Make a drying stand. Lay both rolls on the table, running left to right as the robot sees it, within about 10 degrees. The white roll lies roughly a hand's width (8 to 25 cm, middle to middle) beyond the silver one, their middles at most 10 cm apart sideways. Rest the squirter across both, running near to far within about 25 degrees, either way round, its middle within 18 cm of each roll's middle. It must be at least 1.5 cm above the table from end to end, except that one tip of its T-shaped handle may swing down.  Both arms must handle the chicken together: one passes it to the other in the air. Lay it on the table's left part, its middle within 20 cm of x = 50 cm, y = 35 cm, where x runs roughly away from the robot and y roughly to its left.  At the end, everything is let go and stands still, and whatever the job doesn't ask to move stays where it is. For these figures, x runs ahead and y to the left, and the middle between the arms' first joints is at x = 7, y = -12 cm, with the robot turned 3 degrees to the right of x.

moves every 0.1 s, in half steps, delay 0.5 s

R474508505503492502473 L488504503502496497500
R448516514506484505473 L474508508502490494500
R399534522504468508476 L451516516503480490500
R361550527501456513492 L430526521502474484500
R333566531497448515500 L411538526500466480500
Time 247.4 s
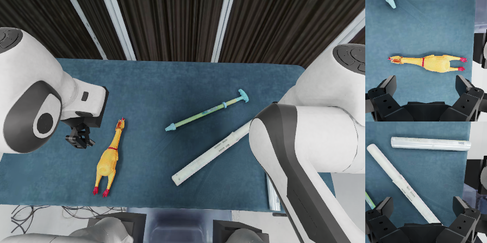C568 R560638293502600497498497400085e554551176 L437637299499600498494498400085e429552182

R323574538492444514500 L399548530499460474500
R322578543491444513500 L394554536500458473500
R321578547488442513500 L393554538501458471500
R322574553488442513500 L393552541503460472500
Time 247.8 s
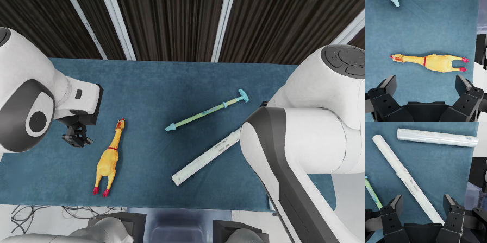C568 R552639295500600501506501400058e556551177 L433637301502600500498500400085e428552182

R320572556485442514500 L392548542503460472500
R319572558485442514500 L399542542503464475500
R316572558483444513500 L405538542503466480500
R313572558484444511500 L424532536502472484500
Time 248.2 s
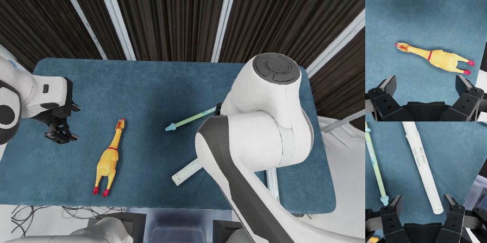C568 R526647299494600500533502406058e558547188 L418641305513599504519502402085e428550187

R311574557483442513500 L437526531502478487500
R309574558483442513500 L462518522502488491500
R309574558482442511500 L479512515501494496500
R311574554480442510500 L490508510
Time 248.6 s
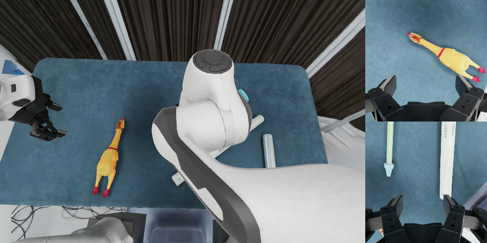C568 R500656304489599494559501419058e553544209 L403647309525596512539501408085e426547195

R312574556480442507500 L497506508
R320572559482442504500 L498506506
R323572561483442503500 L498506506
R350566556484450501500 L496508505
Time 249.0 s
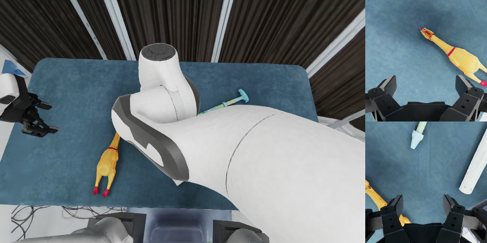C568 R473664310488598485579501439058e542548231 L394650313529594516550500413085e424546202

R374558549487458501500 L495508504
R423542540493474500500 L496506502
R460526530496484499500
R489512522498490499500
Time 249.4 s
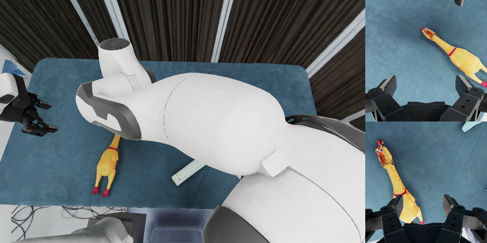C568 R446673315489596474593501463058e528561252 L394650313529594517550500414085e424545203

R502502514498492499500
R506500509500492497500 L503496500
R507504508500494497500 L501496498
R504508505 L501498498
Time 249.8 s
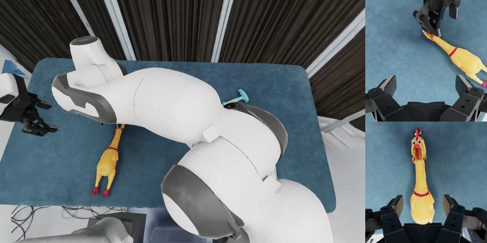C568 R427680320493594467598500480058e516578264 L393651314529594517550500413085e424545205

R500510503
R499510502
R499506502
hold
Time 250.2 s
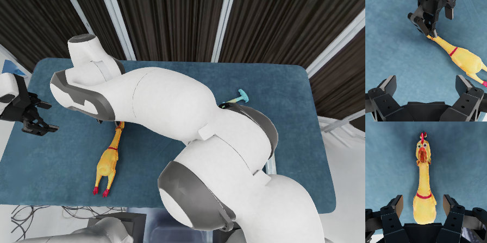C568 R427680321494594466598500482058e515581265 L393651314529594516550500413085e424545205

hold
R498494499
R500496497
R501498498
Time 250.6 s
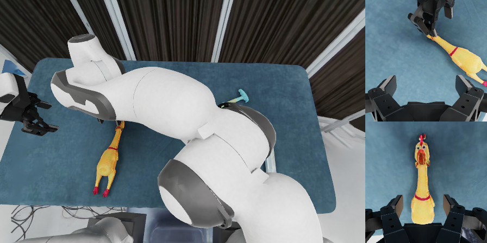C568 R427681322495594466599499484058e515582266 L393651314529594516550500413085e424545205

hold
hold
hold
hold
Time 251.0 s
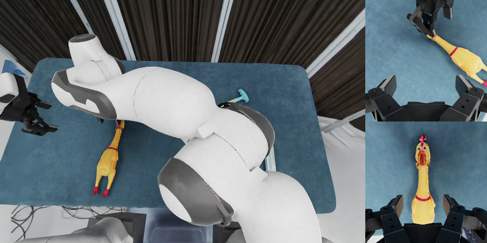C568 R427681322495594466599500484058e515583267 L393651314529594516550500413085e424545205

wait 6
R502518491
R500538483
R496564475
R493584470
R489584472
R486584472
R485576477
R485566479
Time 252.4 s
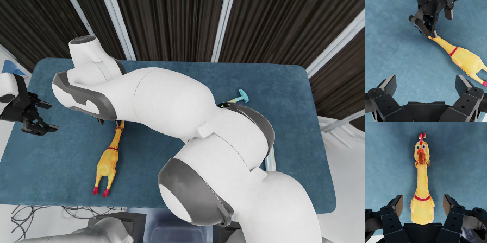C568 R427683321495594465599499484058e515583267 L393651314529594516550500413085e424545205

R486556485
R488544489
R489536492
R489532494
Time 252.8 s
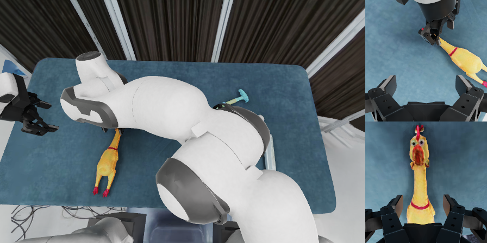C568 R427694316496593465599499484058e514585267 L393651314529594516550500413085e424545205

R488530496
R488528496
R488530496
R489530494
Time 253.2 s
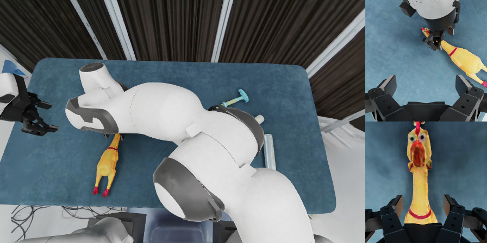C568 R426702313496593464599499485058e512587268 L393651314529594516550499413085e424545205

R490526497
R491522498
R492516501
R492512501
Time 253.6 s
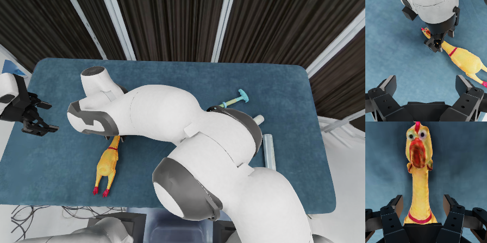C568 R426705312496593464599499485058e512588268 L393651314529594516550499413085e424545205

R490512503
R490512503
R492510501
R494508501
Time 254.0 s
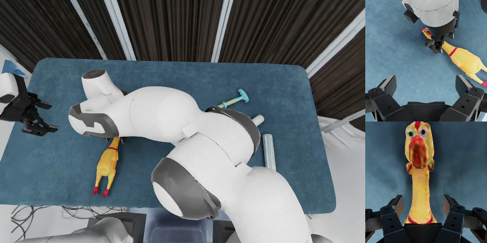C568 R426707312496593464599499485058e511589268 L393651314529594516550500413085e424545205

R499506502
hold
hold
hold
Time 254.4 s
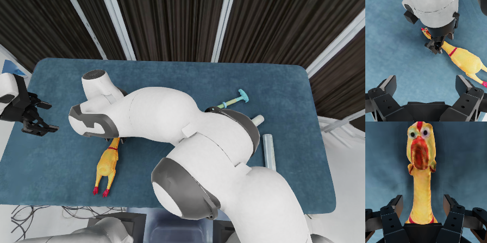C568 R425707312495594465599500485058e511589268 L393651314529594516550500413085e424545205

hold
hold
hold
hold
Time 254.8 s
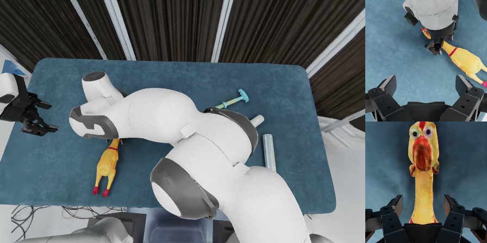C568 R425709312495594466599500484058e511590268 L393651314529594516550500413085e424545205

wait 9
R500502497
R500506497
R500506497
R500506497
R500504497
R501504498
R501504498
R501504498
R501504498500500500460
R501504498500500500460
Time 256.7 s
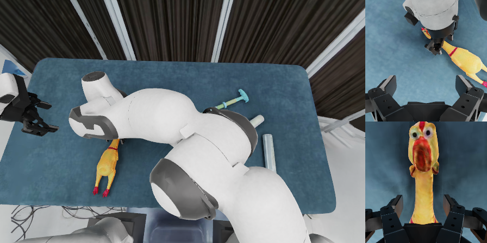C568 R425709312495594466599500484058e510590268 L393651314529594517550500413085e424545205

R501504498500500500460
R501504498500500500460
R500504497500500500471
R500504497500500500470
R500502497500500500470
hold
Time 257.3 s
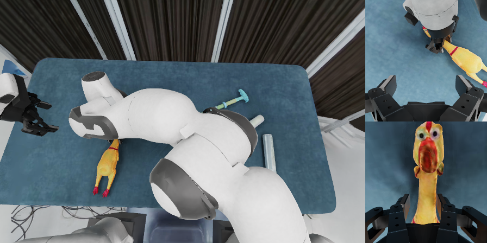C568 R425709312495594466599500484034e510590268 L393651314529594517550500413085e424545205

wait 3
R501474498
R501446498
R503416500500504500490
R506390502498510499490
R510388500497512500490
R519390501497526500490
R528400503494540501490
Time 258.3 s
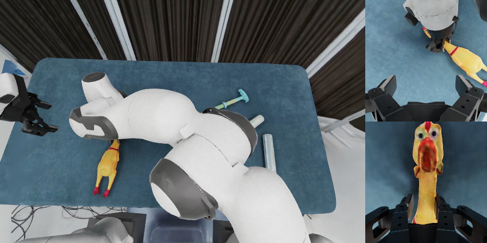C568 R425709312495594466599500484029e511589268 L393651314529594517550500413085e424545205

R541412508493550502490
R550420517492554504490
R558434525494556505490 L520500500
R565442530495558506490 L537502500
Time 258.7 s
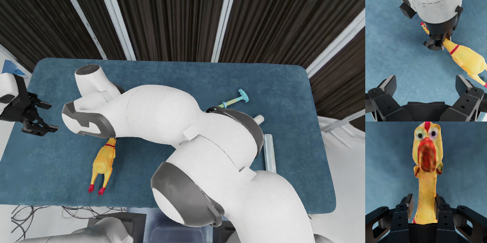C568 R424699314494595469598499480029e512584266 L393651314529594517550500413085e424545205

R563454532496556505490 L567502500
R563460529496554505490 L592502500
R547466517496542505490 L586500501
R541468515496538505490 L584498500
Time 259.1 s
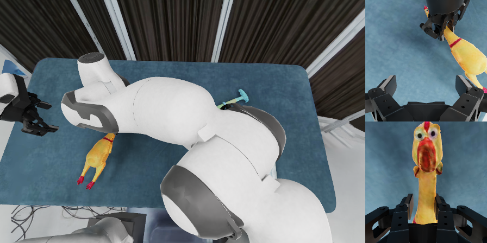C568 R428688317488595470591498458029e517577263 L393651314529594517550500413085e424545205

R533470512498536506490 L574498500
R529470514498532506490 L566498501
R526470512498528506490 L559498501
R522470507495522506490 L546498502
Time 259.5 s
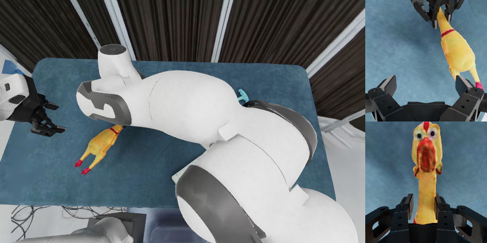C568 R437685324481595475577499436029e523571261 L400652314529594515550499413085e425545203

R520470507497522508490 L539498501
R520470507497522508490 L533496502
R518472509498520506490 L532496504
R520470507498520506490 L532496504
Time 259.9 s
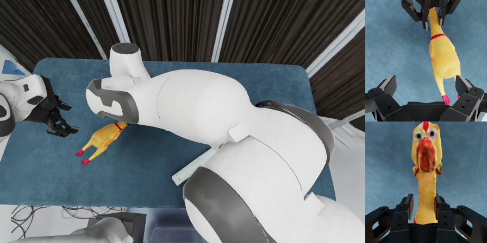C568 R442684327477595478566499425029e525568260 L410653314529594516550499413085e426546199

R518470506498520506490 L532496504
R517470507498520506490 L530496503
R516472505498518506490 L528496503
R512472501497512508490 L523496502
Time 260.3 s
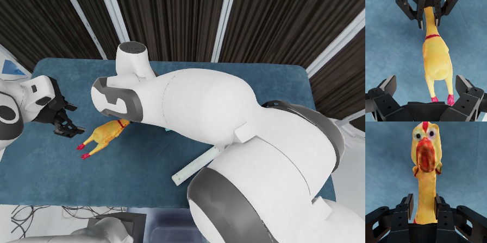C568 R445683329475595480559499419029e527567259 L414653313529594516550499413085e426546198

R507474498497510508490 L520496503
R504474498497506508490 L518496503
R502474497498506506490 L515496503
R502474497498506506490 L515496503
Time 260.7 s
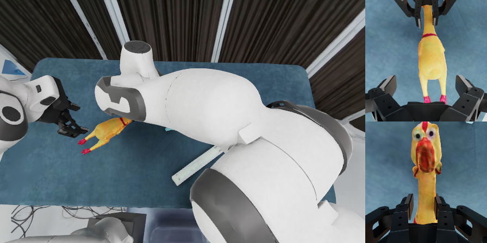C568 R447683331474595483553499415029e528566259 L417653313529594516550499413085e426547197

R502476497498504506490 L513496502
R504484498 L509498502
R504492498 L504498501
hold
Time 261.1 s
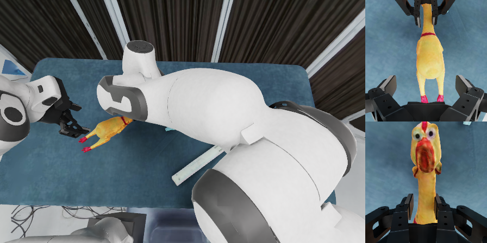C568 R448683331473595483551499414029e528565258 L418653313529594516550499413085e426547197

R500504497
R498506499
R497504500
R496502502
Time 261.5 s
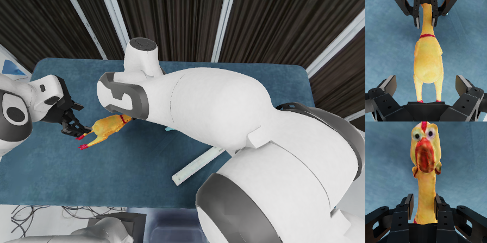C568 R448679331470594483548500412029e529564257 L420653314529594516550500413085e426547197

R496502502
R496502502
R496502502
R496502502
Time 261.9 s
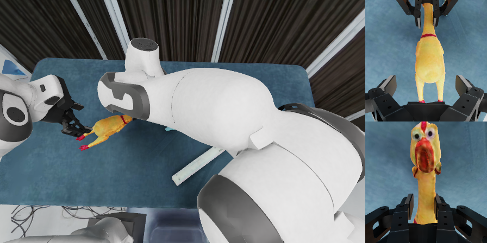C568 R449679331470594483549500413029e530563256 L420653314529594517550500413085e426547196

R496502502
R496502502
R496502502
R495502504
R495502504
R495502504
R495502504
R498500503
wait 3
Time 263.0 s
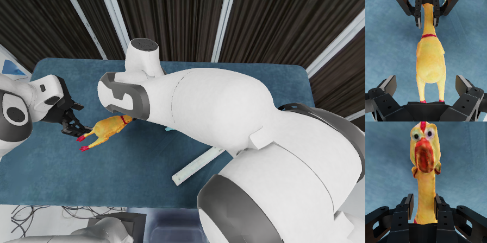C568 R449679330470594483549500413029e530563256 L420653314529594517550500413085e426547196

hold
L506518499
L514534498
L523562499
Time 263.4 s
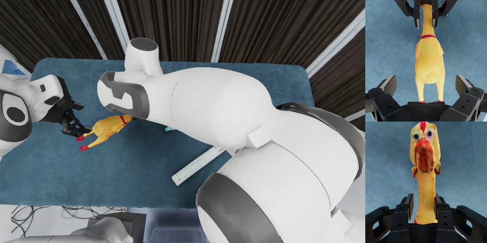C568 R448680331470594483549500413029e529564257 L420653314529594517550500413085e426547196

L533584502
L531580505
L527582510496506502500
L519574514496508502500
L514566518499508502500
L511560518499508502500
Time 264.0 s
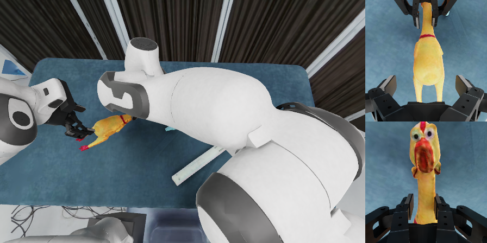C568 R448679331470594483549500413029e529564257 L421656313530594518552500414085e426547197

L508550516499506502500
L505542514499506502500
L503536512499506502500
L503532512499508502500
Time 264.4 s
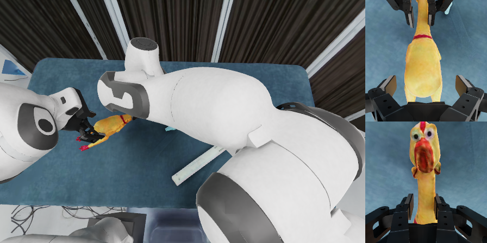C568 R448679331470594483549500413028e529564257 L426666313530594518552500415085e425545203

L503530512499508502500
L503530512499506502500
L503532512499506502500
L502526511499506502500
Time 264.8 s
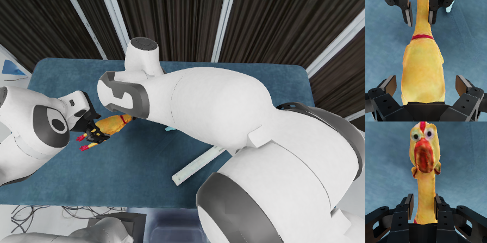C568 R448679331470594483549500413028e529564257 L428672314530594518552499415085e425544210

L499522512500508503500
L497516510500508503500
L497512510500506503500
L497512510499506502500
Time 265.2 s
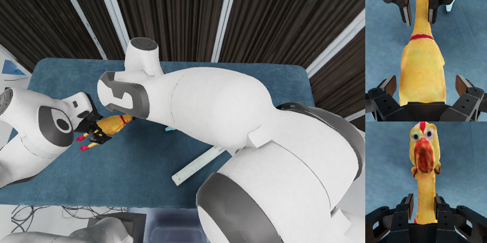C568 R448679331470594483549500413028e529564257 L428675315530594518552499415085e425544213

L498512509499506502500
L498512509499506502500
L497508510
L498504509
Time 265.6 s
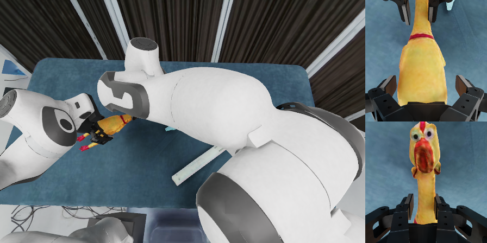C568 R448679331470594483549500413028e529564257 L429676315530594518552499415085e425544215

L500500507
L500498503
hold
L501496498
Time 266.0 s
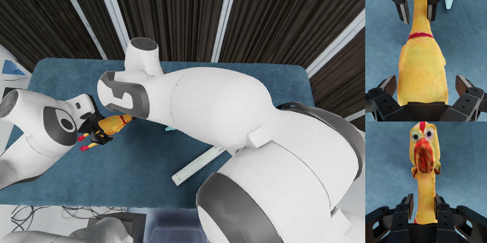C568 R448679331470594483549500413028e529564257 L429677315530594517550500414085e425544217

L502498497
L502498497
L502498497
L502498497
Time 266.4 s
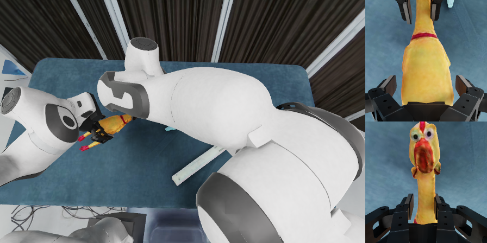C568 R448679331470594483549500413028e529564257 L428678317529594516550500413085e425544219

L502498497
L502498497
L502498497
L502498497
L502498497
L502498497
L502498497
L502498497
L501498498500500500460
L501498498500500500460
L500498497500500500460
L500496497500500500460
L498498499502500501460
L498498499502500501460
L498498499502500501460
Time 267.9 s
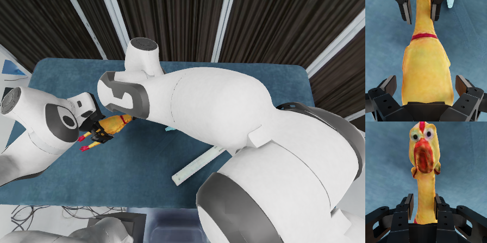C568 R448680331470594483549500413028e529564257 L428678316529594516550499413078e425544219

hold
hold
hold
hold
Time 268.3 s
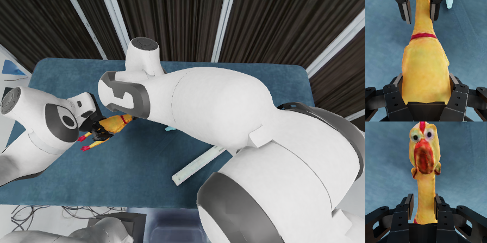C568 R449680331470594483549500413028e530564257 L429678316530594516549499413059e425544219

hold
hold
hold
hold
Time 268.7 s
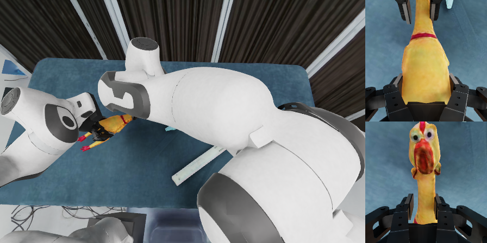C568 R449679331470594483549500413028e530563257 L429678316530594516550499413059e425544219

R497502500500500500530
R497502500500500500530
R497502500500500500530
R499502502501500498520
R504502505501500498507
R505502506
